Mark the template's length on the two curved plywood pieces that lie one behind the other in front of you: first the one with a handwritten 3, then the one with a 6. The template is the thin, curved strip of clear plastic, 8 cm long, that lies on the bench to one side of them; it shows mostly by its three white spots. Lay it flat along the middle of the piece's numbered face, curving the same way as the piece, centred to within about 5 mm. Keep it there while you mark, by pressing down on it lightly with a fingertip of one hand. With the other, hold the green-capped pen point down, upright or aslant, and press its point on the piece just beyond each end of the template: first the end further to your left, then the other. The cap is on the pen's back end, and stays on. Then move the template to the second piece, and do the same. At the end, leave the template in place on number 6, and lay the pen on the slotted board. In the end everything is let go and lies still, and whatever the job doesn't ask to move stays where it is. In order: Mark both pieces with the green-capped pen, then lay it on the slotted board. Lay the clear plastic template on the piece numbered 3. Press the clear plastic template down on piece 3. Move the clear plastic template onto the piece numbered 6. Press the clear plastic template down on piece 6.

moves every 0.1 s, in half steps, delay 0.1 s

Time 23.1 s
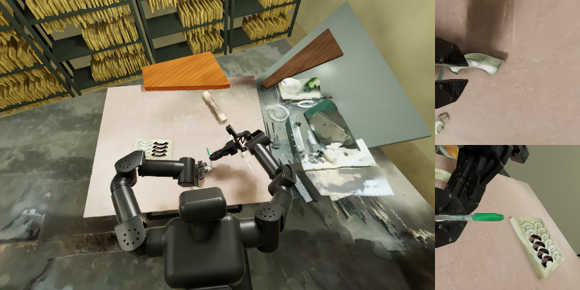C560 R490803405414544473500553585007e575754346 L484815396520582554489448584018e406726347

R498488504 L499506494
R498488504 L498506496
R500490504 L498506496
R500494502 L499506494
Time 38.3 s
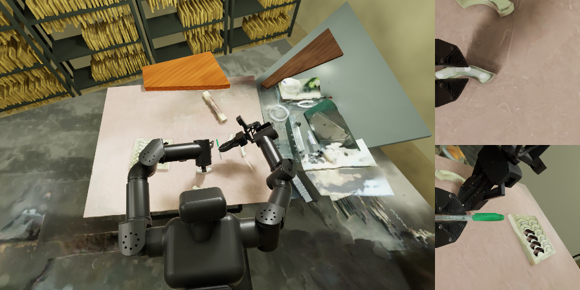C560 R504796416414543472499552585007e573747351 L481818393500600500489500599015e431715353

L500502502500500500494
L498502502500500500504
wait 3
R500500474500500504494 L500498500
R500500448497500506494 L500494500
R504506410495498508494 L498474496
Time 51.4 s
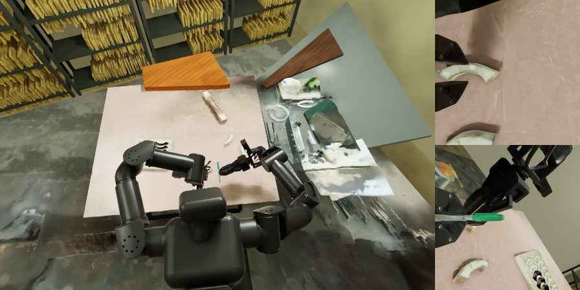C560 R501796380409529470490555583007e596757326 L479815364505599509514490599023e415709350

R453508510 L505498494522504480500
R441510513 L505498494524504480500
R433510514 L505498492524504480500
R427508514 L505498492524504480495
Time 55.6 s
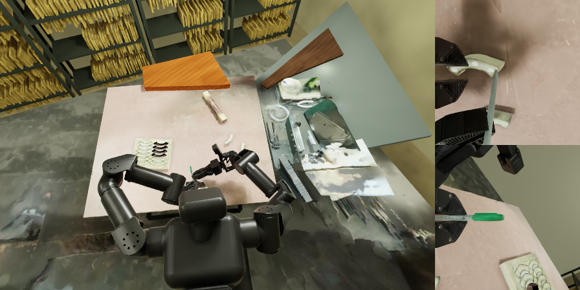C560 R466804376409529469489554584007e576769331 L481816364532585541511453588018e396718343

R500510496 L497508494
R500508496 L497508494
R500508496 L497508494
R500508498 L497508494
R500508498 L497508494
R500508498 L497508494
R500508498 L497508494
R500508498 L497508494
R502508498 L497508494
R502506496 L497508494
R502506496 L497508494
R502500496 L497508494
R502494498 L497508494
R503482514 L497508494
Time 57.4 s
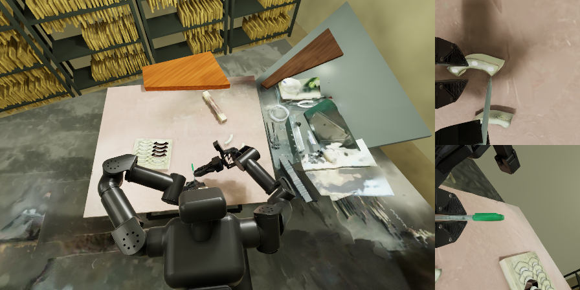C560 R472801382410530468489556582007e578766333 L481816364533585541511453588018e396718343

R599478511 L497508494
R576490476 L497508494
R548500456 L497508494
R519504447e528514452 L497508494
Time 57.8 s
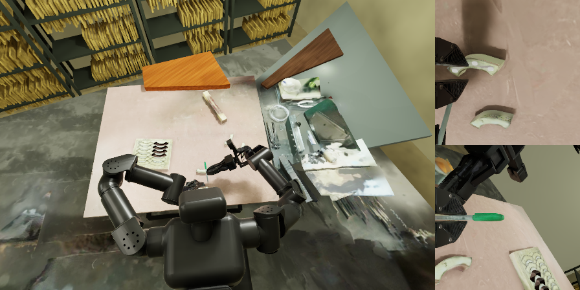C560 R489802377410531469490555583007e588764327 L481816364533585541511453588018e396718343

R506504452e518516457 L497508494
R496496472 L497508494
R499490492 L497508494
R497484506 L497508494
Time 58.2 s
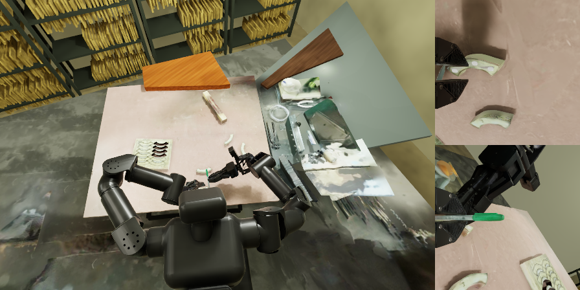C560 R489804372410531469490555583007e591766322 L481816364533585541511453588018e396719343

R497484506 L497508494
R497484506 L497508494
R497484506 L497508494
R497490506 L497508494
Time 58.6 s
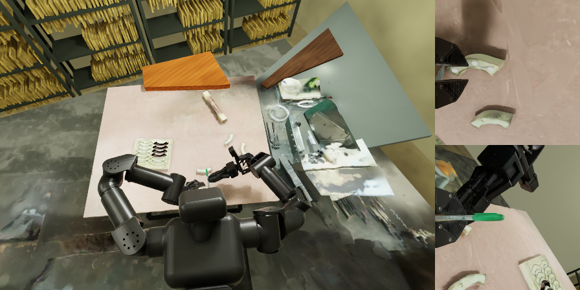C560 R489803372410530469490555583007e591766322 L481816364533585541511453588018e396719343

R500494504 L497508494
R500496502 L497508494
L497508494
L497508494
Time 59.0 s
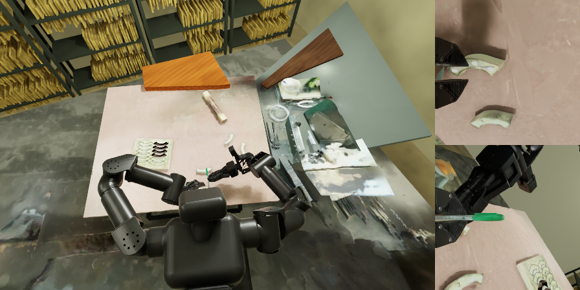C560 R489802373410530469489554583007e590766323 L481816364533585541511453588018e396719343

L497508494
L497508494
R495502508 L497508494
R489508513 L497508494
R489510509 L497508494
R494510501 L497508494
R500510500 L497508494
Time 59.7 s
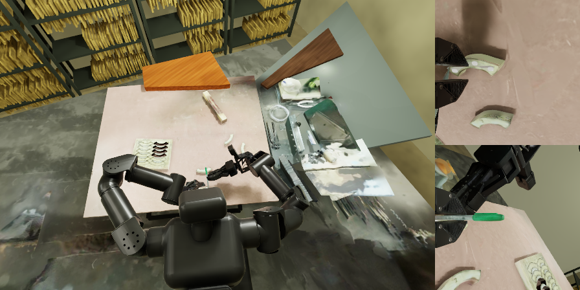C560 R488803374409529469489554583007e589766323 L481816364533585541511453588018e396719343

R500510498 L497508494
R498510498 L497508494
R498510496 L497508494
R498508496 L495508494
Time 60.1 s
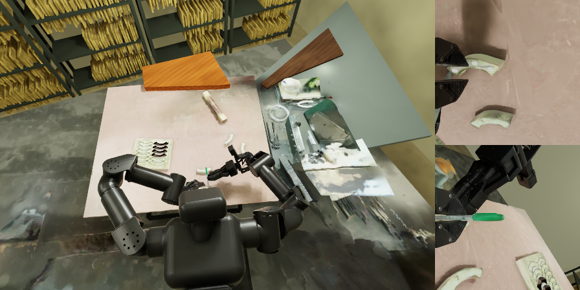C560 R488804375409530469489554584007e589766323 L481816364533585541511453588018e396719343

R500506496 L497508494
R498506496 L497508494
R498506496 L497508494
R498506496 L497508494
R498506498 L497508494
R498506498 L497508494
R498504498 L497508494
R500504496 L495508494
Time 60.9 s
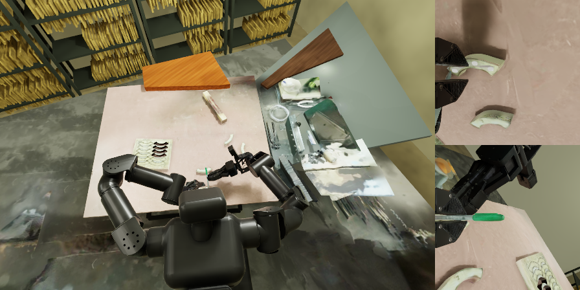C560 R488804375409529469489554584007e589766323 L481816364533585541511453588018e396719343

R500504496 L495508494
R500504498 L497508494
R500504498 L497508494
R500504498 L497508494
R500504498 L497508494
R500504498 L495508494
R500504498 L495508494
R500498498 L497508494
R500492498 L497508494
R505470506508496499494 L496504496
R509448517518494498494 L498498498
R499432538541490495494 L498492498
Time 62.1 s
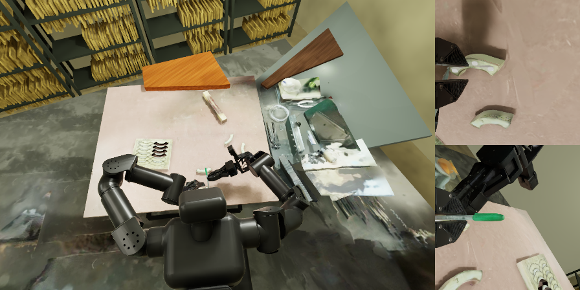C560 R488801374411532468488551585007e589765325 L481816364532585541511454588018e396718343

R489426553557486493494 L500488498
R455448554569482494494 L494466501
R431478554577478493494 L488446503
R412494545577476491494 L452434502496490502500
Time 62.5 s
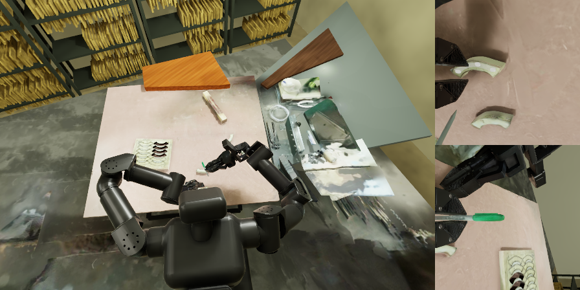C560 R479794387418554481478501597007e586761332 L478809362531587538511457590018e392713339

R410494546577476491494 L422432497490478503500
R410494544575476492494e445504535 L394446497484466505507
R410498546575478490494e443504533 L380462494479460506507
R410498546575478490494 L372470491475456508510
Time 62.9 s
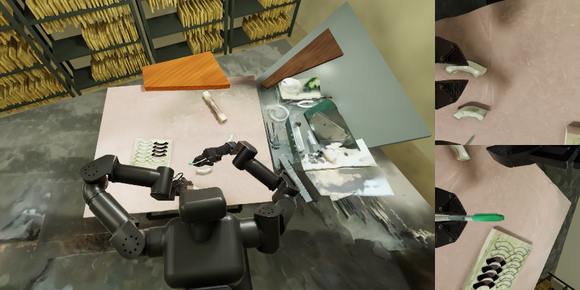C560 R464796395424565500464458583007e577761339 L459802358520593531494470595023e382707331

R410498544575476490494 L374470491475454508506
R412500547573476490494 L374470493477454508508
R412502547573476488494 L372472491477456508506
R416504547573478488494 L376474489475456506508
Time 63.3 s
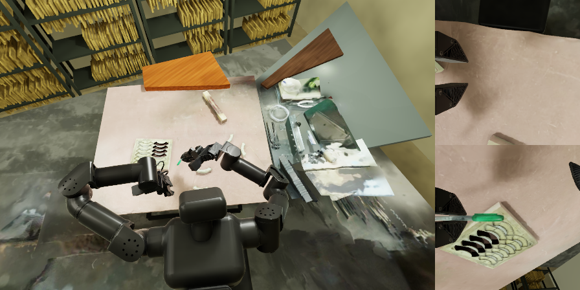C560 R446798405428564525448426542007e566760345 L433797354506599515466488593031e372704319

R418506543573478490494 L381476488475456506506
R429520536549484492494 L404480492482466504506
R437530531527492494494 L428484494488474505500
R445538533512498497494 L462492501496486504500
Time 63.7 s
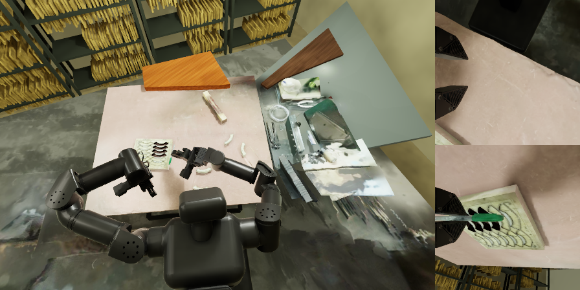C560 R431802413427556540441419506007e554758349 L413794350500600500444500583038e368703311

R449546530 L488496505e501476492
R457544530 L500498504e503472494
R463538529 L497494508
R478522518 L499494506
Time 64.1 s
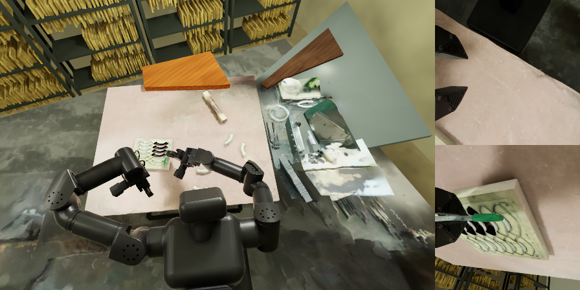C560 R421812418427556540441419505007e542757350 L412794351499600500442500582039e368700309

R493510509 L500498504
R501502506 Le504474496
R502500504 Le506468497
R500498504 L496494504
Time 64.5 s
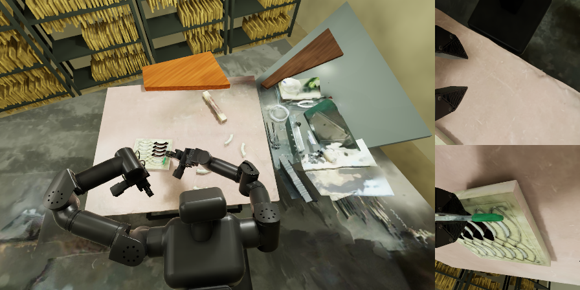C560 R421814419428556541441420505007e538757349 L412794351499600500443500582039e368698309

R500500502
hold
Re501490508 Le504482498
R500496504e501488508 Le504484498
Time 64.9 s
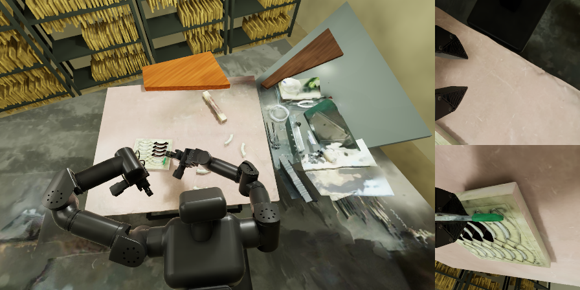C560 R420815418427556540441419505007e538757350 L412793351500600500443499582039e368696309

R501494506
R503494506
R503494506
R503496506
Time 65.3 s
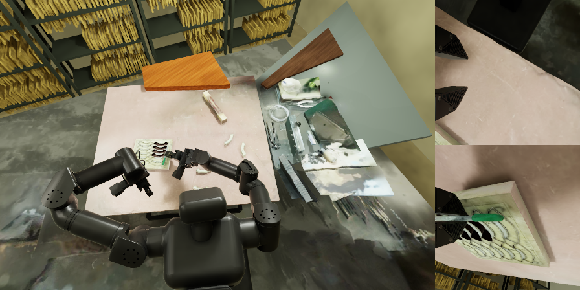C560 R421815418428556540441420505007e538756350 L412793351499600501443499582039e369695309

R502496504
hold
hold
hold
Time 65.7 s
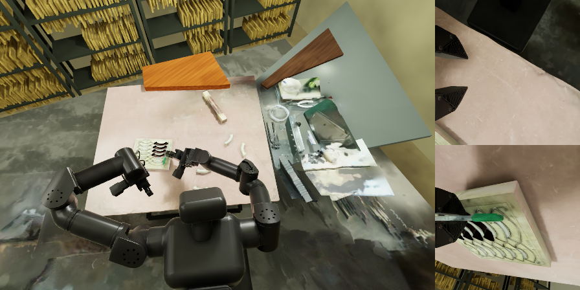C560 R421815419428556540441420505007e538756350 L412793351499600501443499582039e369695309

hold
R500500500500500500514
R500500500500500500509
R500500500500500500507
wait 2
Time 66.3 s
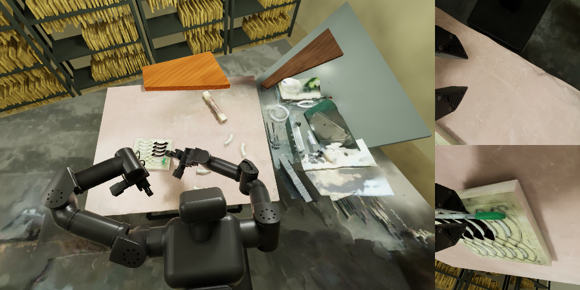C560 R421814419427556541441419505015e538756350 L412793351499600501443499582039e369695309

hold
R506494497
R511486493
R521470488500500502507
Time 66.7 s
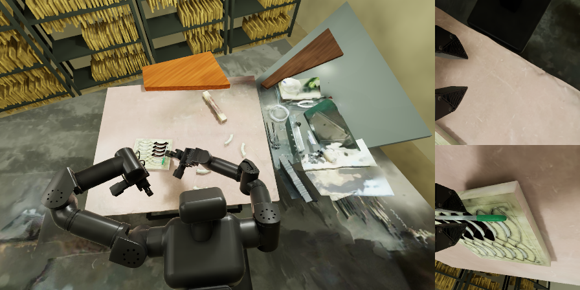C560 R422813419428556541440420505015e542756351 L412793351499600501443499582039e369695309

R526462482500500502507
R546446476500500502514
R559432469500498502511
R589440472500500502510
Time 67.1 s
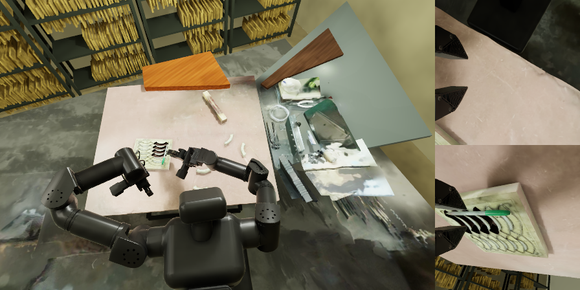C560 R433802413427556540441420505029e558755349 L412793351499600501443499582039e369695309

R609454471500500502506
R625470473500500500506
R627474473500500500505
R618478476500500500506
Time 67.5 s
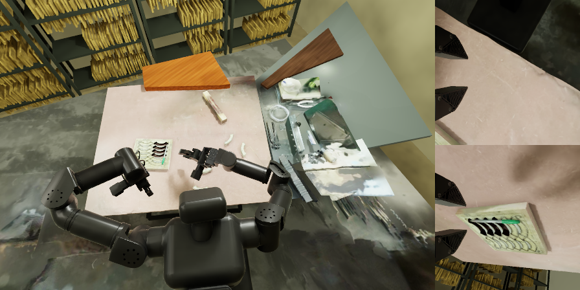C560 R454795409427556540441419505035e577753345 L412793351499600501443499582039e369695309

R610480477
R586484481
R565488486
R531494491
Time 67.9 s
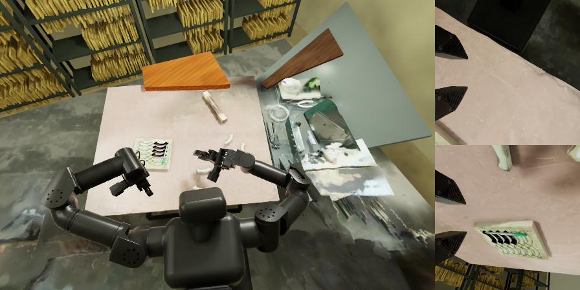C560 R473792405427556540441420505038e592748338 L412793351499600501443499582039e369695309

R510498497
R496500496
R496500498
R496500498
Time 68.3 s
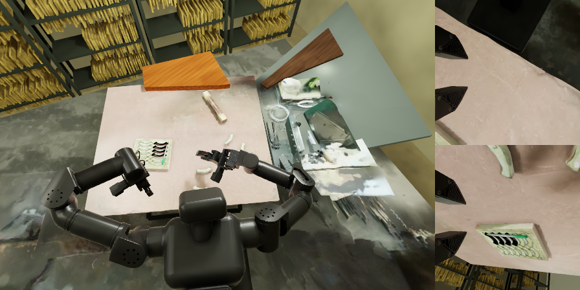C560 R474792405428556540441420505038e595747337 L412793351499600501443499582039e369695309

hold
hold
hold
hold
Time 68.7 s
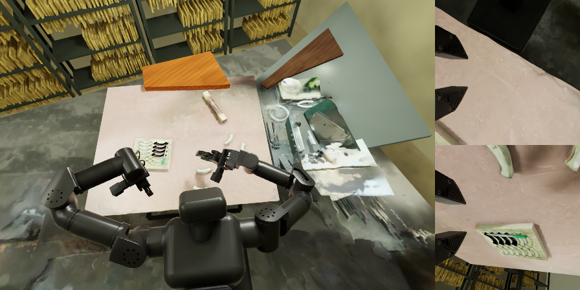C560 R474792405427556540441420505038e595747337 L412793351499600501443499582039e369695309

hold
hold
hold
hold
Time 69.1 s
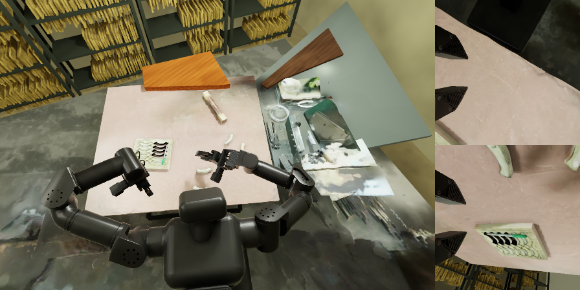C560 R474792405427556540441419505038e595747337 L412793351499600501443499582039e369695309

hold
hold
hold
hold
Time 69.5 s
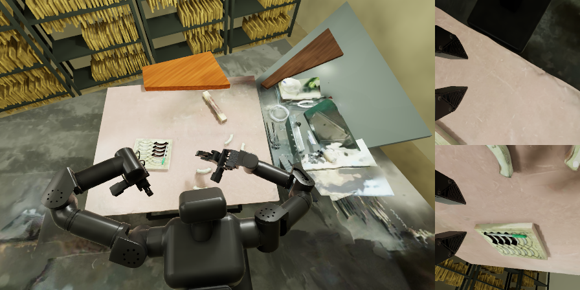C560 R474792405427556540441419505038e595747337 L412793351499600501443499582039e369695309

done
